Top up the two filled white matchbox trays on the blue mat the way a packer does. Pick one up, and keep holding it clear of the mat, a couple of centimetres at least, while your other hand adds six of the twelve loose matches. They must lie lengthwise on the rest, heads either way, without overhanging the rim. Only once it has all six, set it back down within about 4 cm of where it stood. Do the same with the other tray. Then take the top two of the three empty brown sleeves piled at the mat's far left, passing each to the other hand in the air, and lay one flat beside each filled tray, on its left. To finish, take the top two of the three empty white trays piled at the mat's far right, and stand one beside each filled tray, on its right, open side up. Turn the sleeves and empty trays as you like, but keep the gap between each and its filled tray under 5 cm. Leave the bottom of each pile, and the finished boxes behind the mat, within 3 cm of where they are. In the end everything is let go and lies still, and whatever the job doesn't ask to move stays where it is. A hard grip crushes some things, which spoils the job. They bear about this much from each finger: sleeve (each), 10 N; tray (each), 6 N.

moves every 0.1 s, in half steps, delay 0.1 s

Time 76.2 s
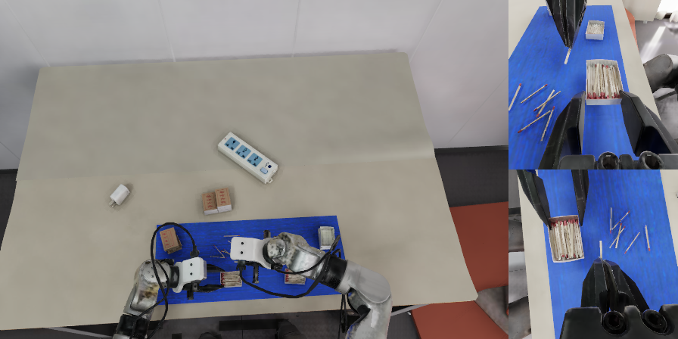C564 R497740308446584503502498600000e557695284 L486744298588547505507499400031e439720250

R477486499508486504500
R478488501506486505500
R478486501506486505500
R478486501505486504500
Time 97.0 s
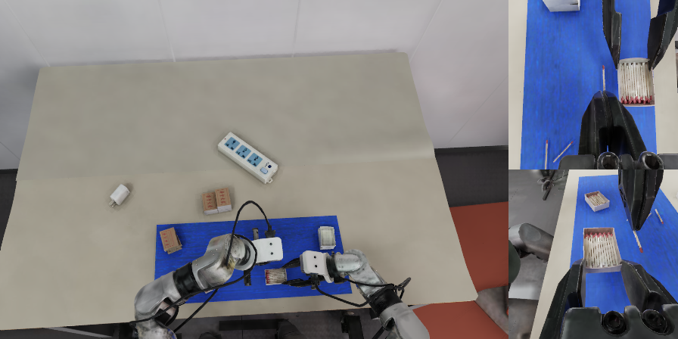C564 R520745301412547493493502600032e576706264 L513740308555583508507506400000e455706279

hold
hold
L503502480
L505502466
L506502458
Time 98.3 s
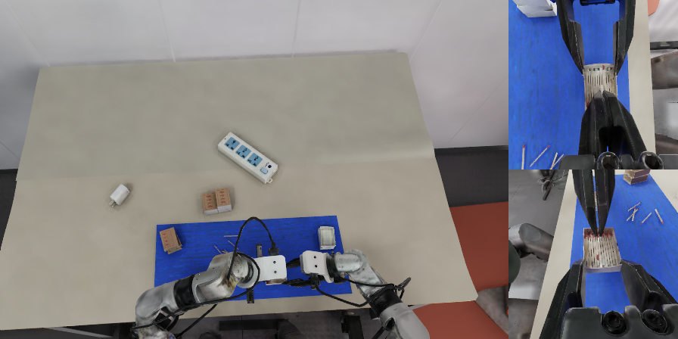C564 R520745301412547493493502600032e576706264 L515741299555583508506506400000e454710277

L500514490
L500510493498502501508
L498508494498502501508
L498508494498502501507
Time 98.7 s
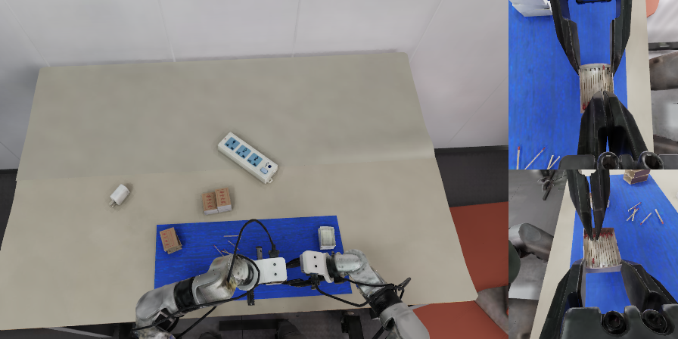C564 R520745301412547493493502600032e576706264 L516742298556582508506506400003e454711276

L496508495
L496508495
L498506497
L497504500
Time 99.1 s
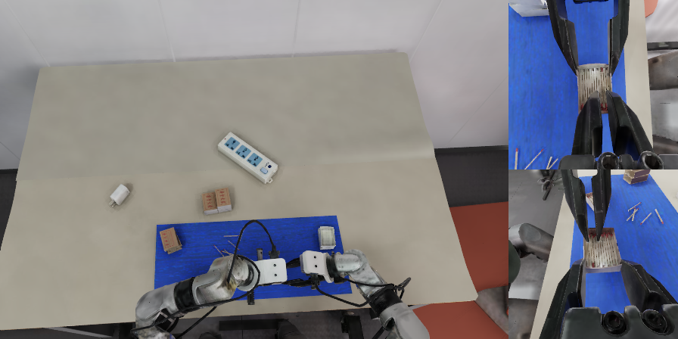C564 R520745301412547493493502600032e576706264 L516742297556583508505506400006e454711276

hold
hold
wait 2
L486488515
L473476527498496501500
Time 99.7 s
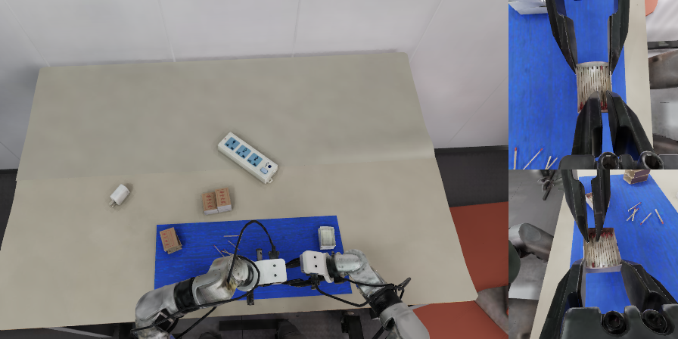C564 R520745301412547493493502600032e576706264 L515742297555583507505505400006e453711276

L454478546498492501506
L450484554496492498506
L454490552496494495500
L454496556496494495500
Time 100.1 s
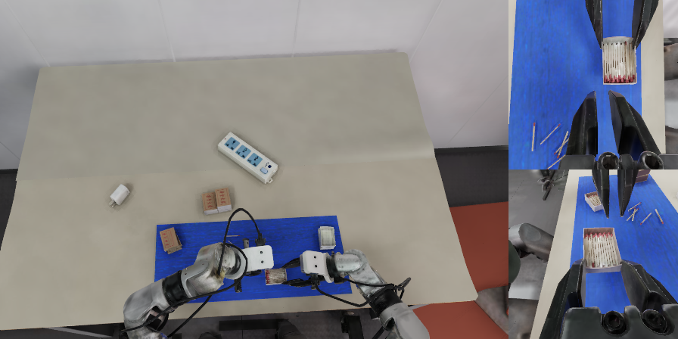C564 R520745301412547493493502600032e576706264 L507741304554584508509503400011e449707276

L449504560498492497500
L449506560499492498500
L448512558500492500500
L450514557500492500500
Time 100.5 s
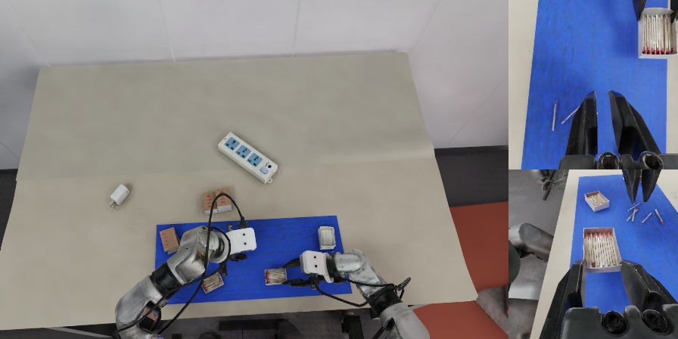C564 R520745301412547493493502600032e576706264 L498742313555583508513500401012e447705275

L453516554500492500500
L467510539502494499500
L477512529500496497500
L482512526
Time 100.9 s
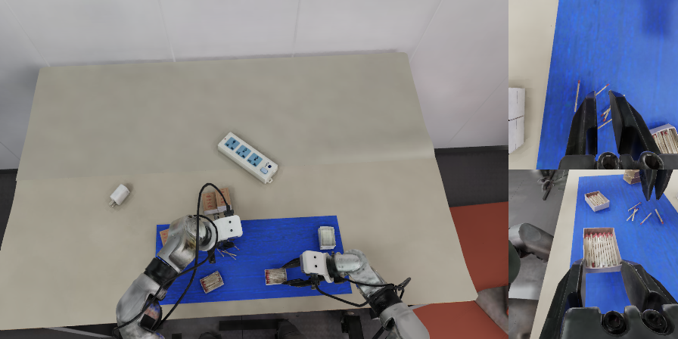C564 R520745301412547493493502600032e576706264 L491746321554584509518500402012e447704276

L481516524499496498500
L484512522
L489506518502496499500
L492504516
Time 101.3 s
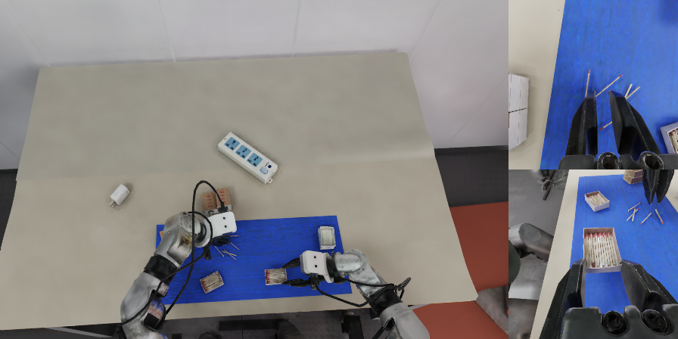C564 R520745301412547493493502600032e576706264 L488750324554583509519498402012e449705277

L492502516
L493504515
L492504516500498500500
L494500512
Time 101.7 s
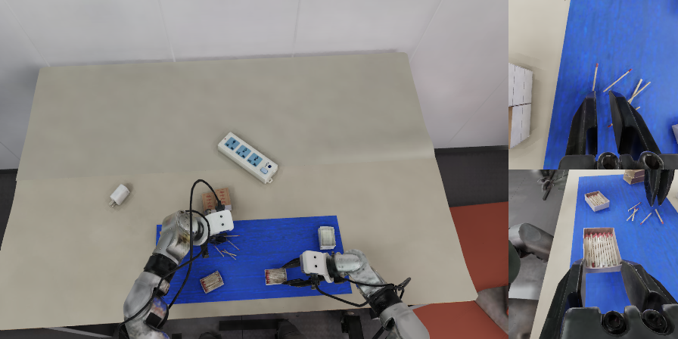C564 R520745301412547493493502600032e576706264 L486752325554583510520498402012e450706277

L497496510
L500492507
L502492506
L502492506
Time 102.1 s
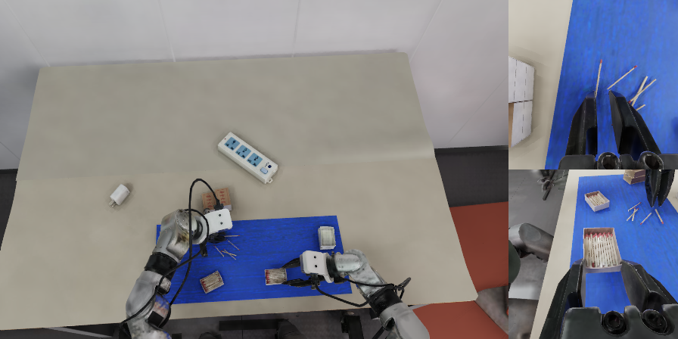C564 R520745301412547493493502600032e576706264 L485752326554584510521498402012e451706278

L504492505
L502494503
L501496502
hold
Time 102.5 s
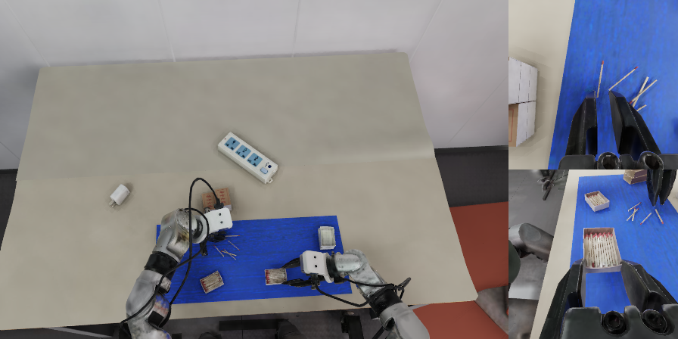C564 R520745301412547493493502600032e576706264 L485752327554584510521498402012e451705278

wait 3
L510506503
L516512505
L518514507
L509516506
L504516505
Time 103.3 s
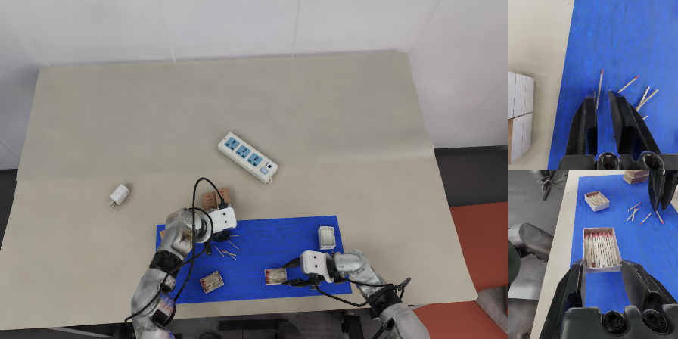C564 R520745301412547493493502600032e576706264 L488753327555583509520497402012e453706279

L502514503
L497514500
L493516498
L493514498
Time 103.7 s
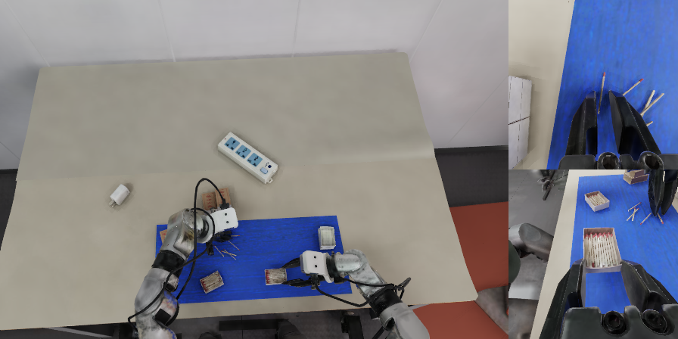C564 R520745301412547493493502600032e576706264 L489755327555583510521498402012e455706279

L493514498500500503495
L495512496500500503495
L496512495500500503495
L495510496500498503495
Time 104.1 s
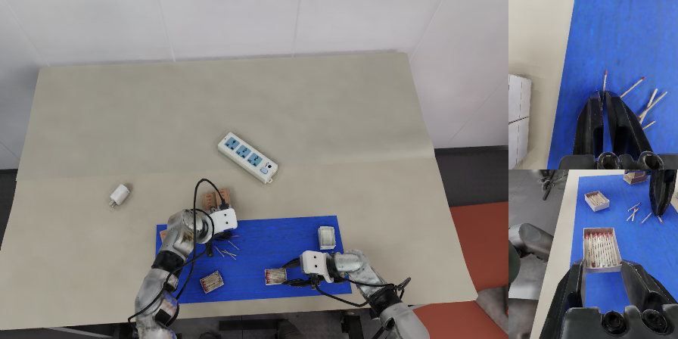C564 R520745301412547493493502600032e576706264 L489755328555583510520498402004e455707279

L495512496
L495510496
L494512495
L494510495
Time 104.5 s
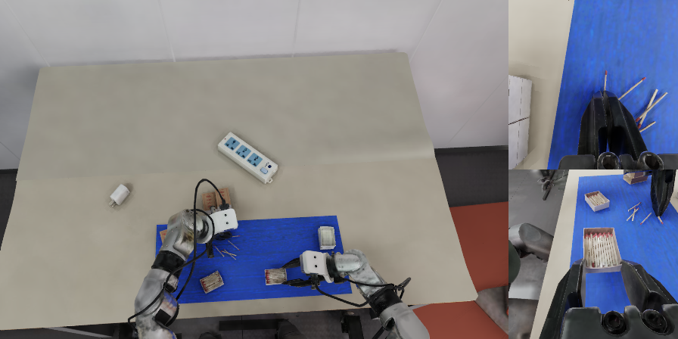C564 R520745301412547493493502600032e576706264 L489755328555583511520499402001e455707279

L495510496498500501509
L495510496
L495510496
L498508497
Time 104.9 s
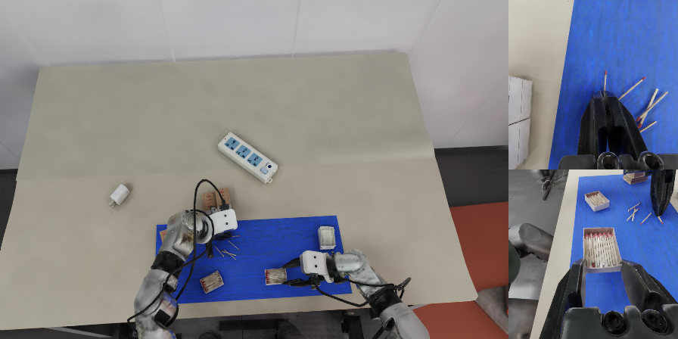C564 R520745301412547493493502600032e576706264 L489755328556582511519500402001e454707279

L498508497
L496508495
L496508495
L498508497
L496508495
L495508496
L504482495
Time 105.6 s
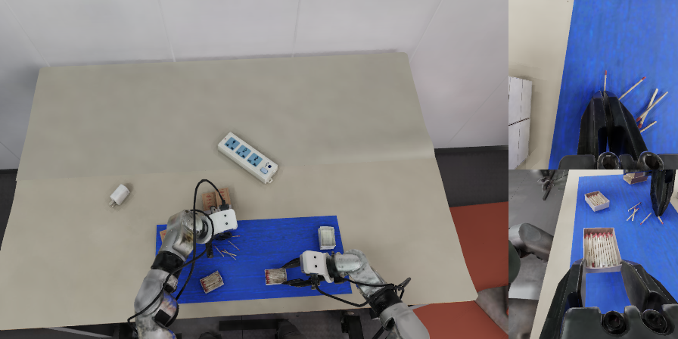C564 R520745301412547493493502600032e576706264 L489755328556582511519500402001e454707279

L510458493
L537434473501500502500
L568418455506502498500
L586426444509502496500
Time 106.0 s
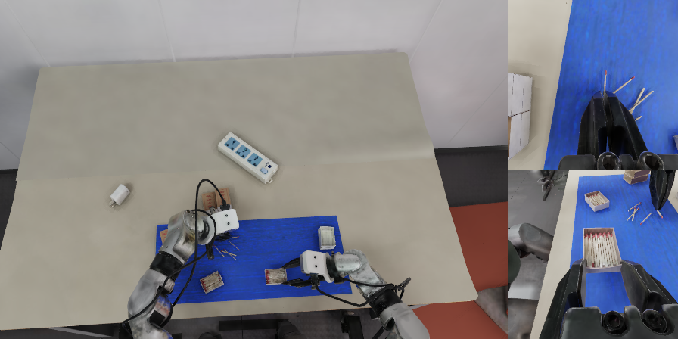C564 R520745301412547493493502600032e576706264 L490750325552585511522499402001e452706278

L580448444506502495500
L569462452505502496500
L551468468504502495500
L541478475
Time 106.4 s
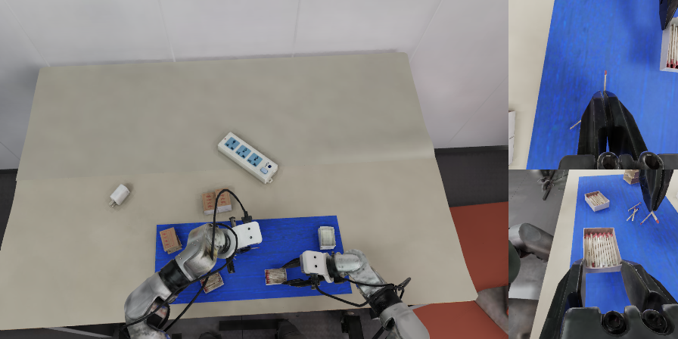C564 R520745301412547493493502600032e576706264 L502743316552584513521503402001e451706277

L539480479505500496500
L539484476
L533486481
L528488484
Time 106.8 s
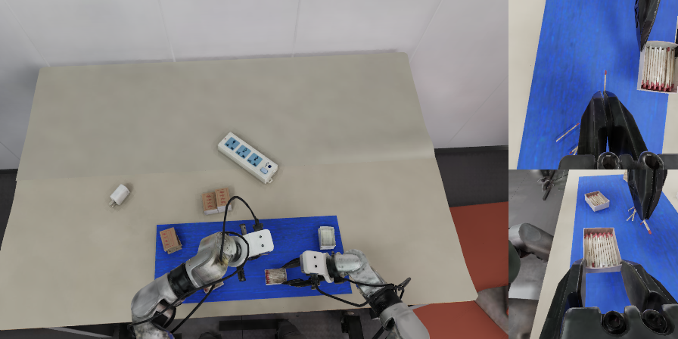C564 R520745301412547493493502600032e576706264 L508742312551584515522504402001e453707278

L523488488504502495500
L521488487504502495500
L522486489502502496500
L522486489
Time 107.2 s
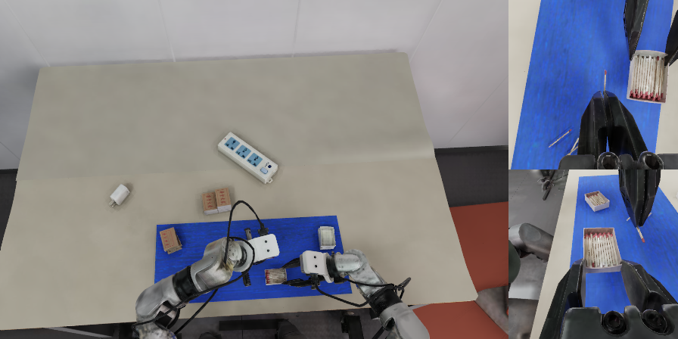C564 R520745301412547493493502600032e576706264 L511742310551584516522505403001e455709278

L520488490
L516486495504504495500
L513486498504504495500
L509486498502502496500
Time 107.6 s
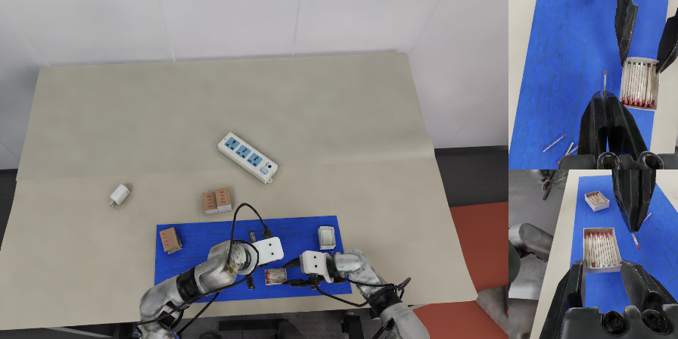C564 R520745301412547493493502600032e576706264 L512742308551584516522505403001e456709278

L509488498
L507488500
L510486500501504494500
L507488500501504494500
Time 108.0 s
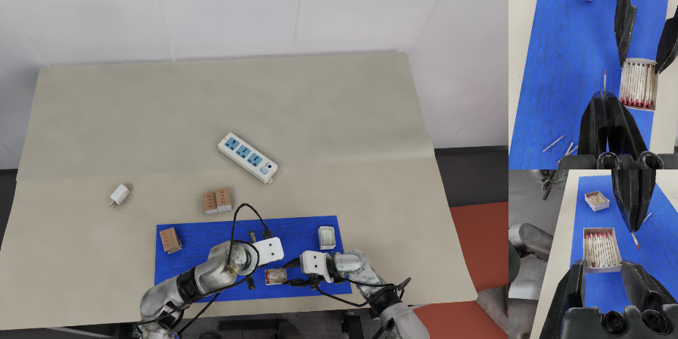C564 R520745301412547493493502600032e576706264 L513742308551584516522505403001e457710278

L506492501
L501496502
hold
hold
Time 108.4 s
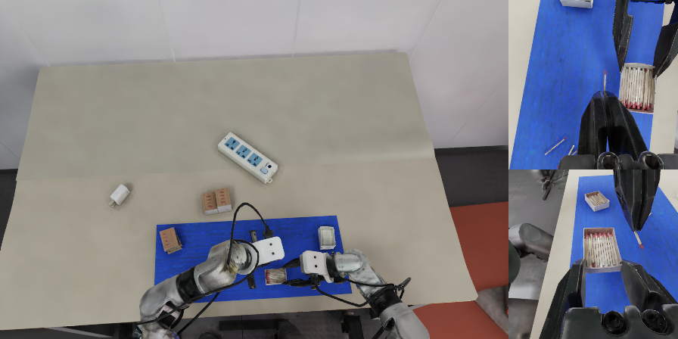C564 R520745301412547493493502600032e576706264 L513740308553583516521506402001e456709278

L505500484500502500500
L507500470500504500500
L510502463500506500500
L506506468
L505508474
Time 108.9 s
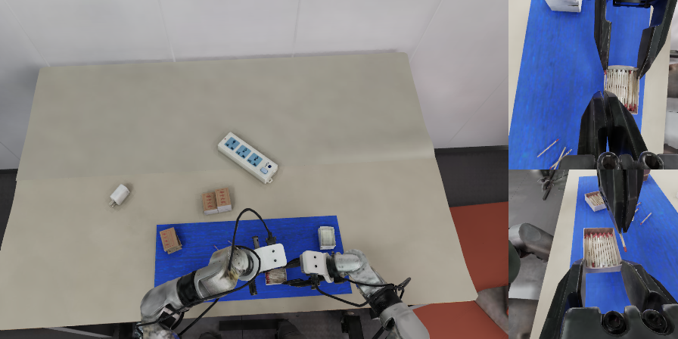C564 R520745301412547493493502600032e576706264 L515740304554583515518506402001e457711278

L505508476500502500500
L505508479
L503510480498504501500
L502508486
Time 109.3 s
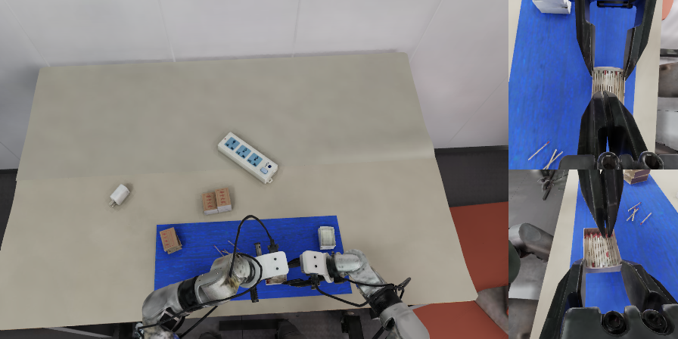C564 R520745301412547493493502600032e576706264 L516740301554583514516507402001e457712277

L502512489
L502518486
L501518487498502501514e492500496
L498514491498502501507e492496499
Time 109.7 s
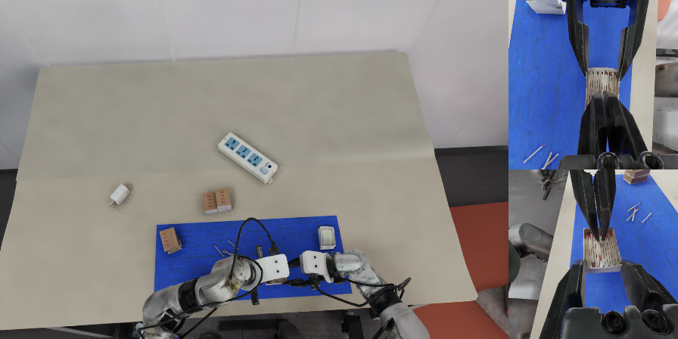C564 R520745301412547493493502600032e576706264 L516741300555582514516507401003e457713277

L500510490
L502506496
L499506498
L499506498
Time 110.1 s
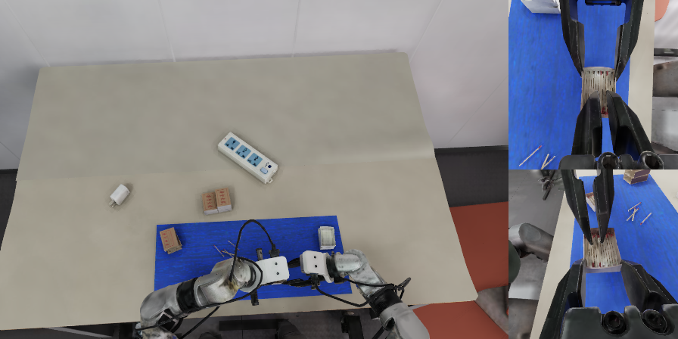C564 R520745301412547493493502600032e576706264 L516742299555582513514506401006e456712277

L499506498
L499504498
hold
hold
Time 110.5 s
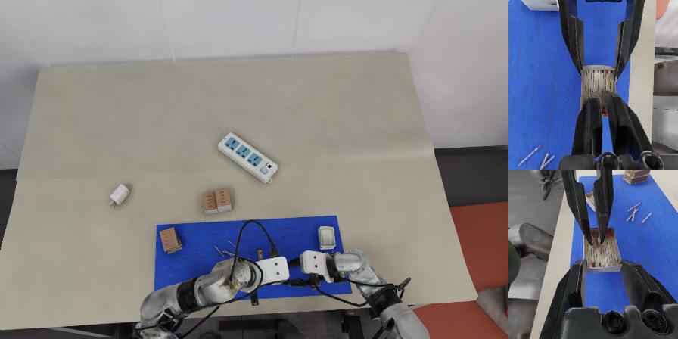C564 R520745301412547493493502600032e576706264 L516742299554583513514506401006e456712277

hold
L482488509500506503500
L463476520499510506500
L441480531498518511531
L436490532495522511531
L434500531497524512519
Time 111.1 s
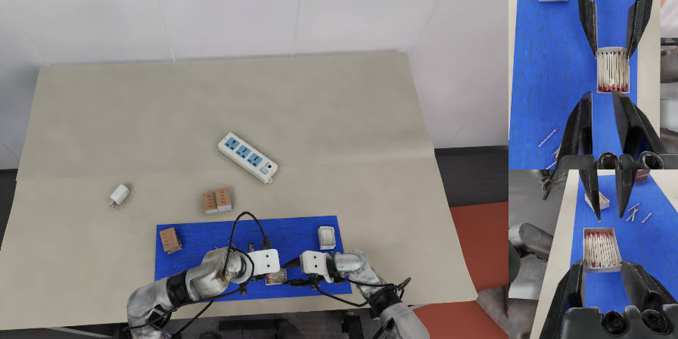C564 R520745301412547493493502600032e576706264 L509740302551585509508506400026e450705278

L433506534499526513500
L428510538499526513500
L431512538501524512500
L428516541501524514500
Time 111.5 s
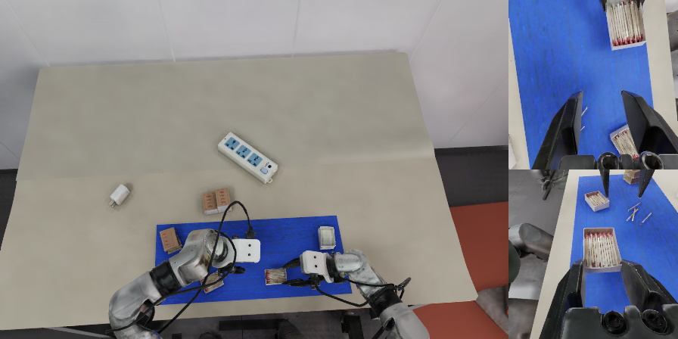C564 R520745301412547493493502600032e576706264 L497741307546589499493503400037e445698277

L430518539501524514500
L431520538502522513500
L450514527503516510500
L461514521503514508500
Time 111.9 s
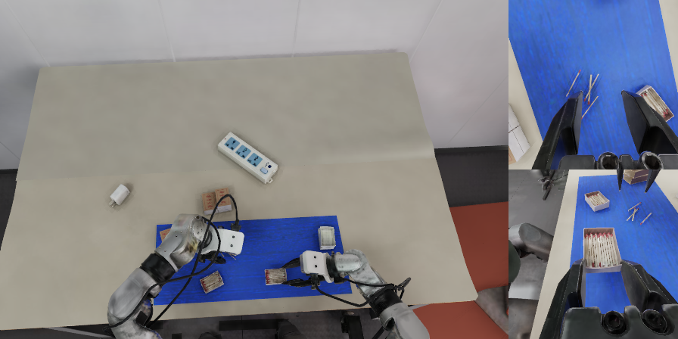C564 R520745301412547493493502600032e576706264 L486745313539592492480500402037e445697277

L467514519502512509500
L470516520503510508500
L471514519503508508500
L478510514502506506500
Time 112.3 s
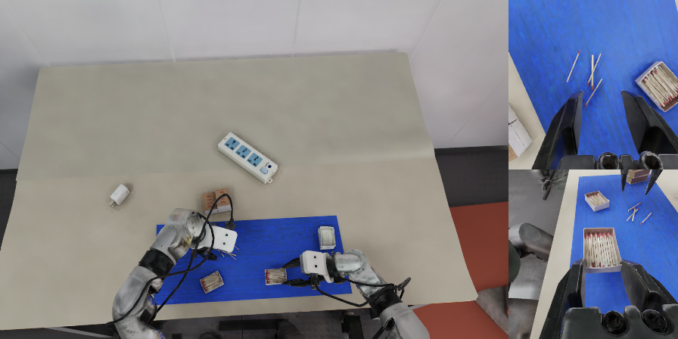C564 R520745301412547493493502600032e576706264 L481748315535593490472500404037e447698278

L481508511502506506500
L481506511502504506500
L481504511501506504500
L484504512501506504500
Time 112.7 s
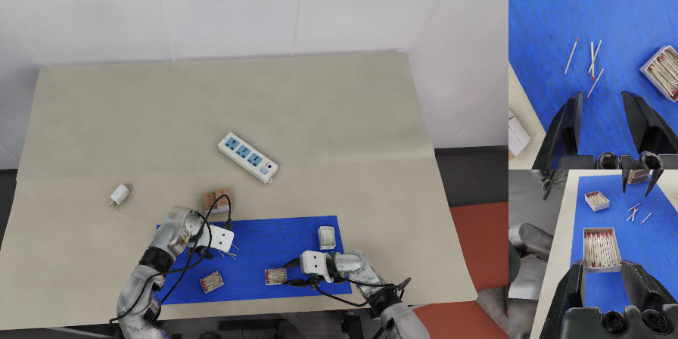C564 R520745301412547493493502600032e576706264 L479751316533594488469499405037e449699279

L485502511e509488508
L487500509e504486505
L495498504
L495498504
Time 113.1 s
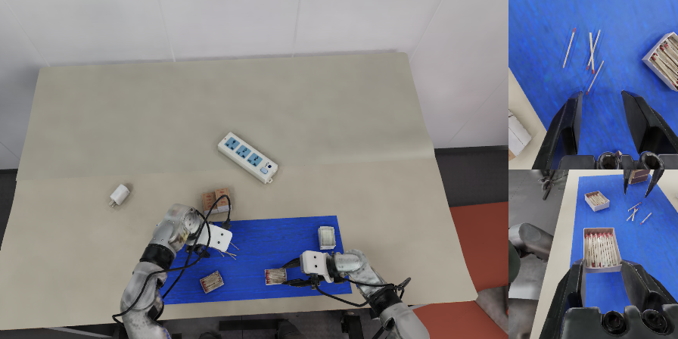C564 R520745301412547493493502600032e576706264 L477752317530595487465498406037e451698280

L498494504
L496492505
L499492506
L499494506
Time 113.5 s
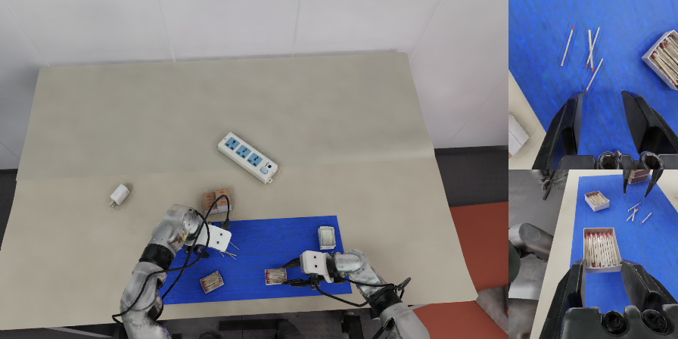C564 R520745301412547493493502600032e576706264 L476752317530594487466498406037e450698280

L500496503
hold
hold
hold
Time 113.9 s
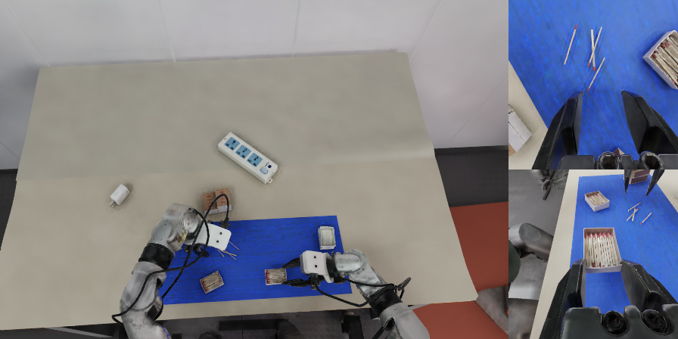C564 R520745301412547493493502600032e576706264 L476751317530594487466498406037e451698280

L503508500
L506514498
L508516497
L505520496
L502522496
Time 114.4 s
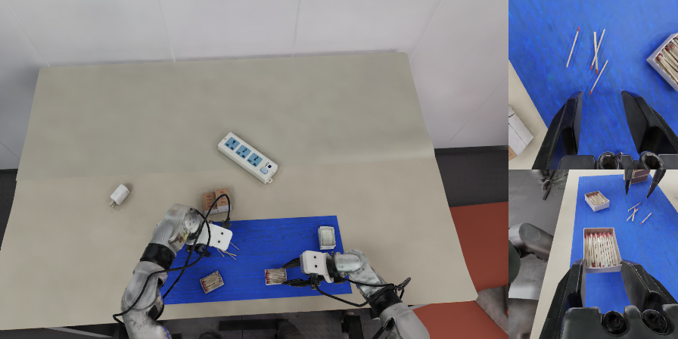C564 R520745301412547493493502600032e576706264 L477752318531594488467499406037e451698280

L499524496
L494522495
L495518494500500503495
L496514495500500503495
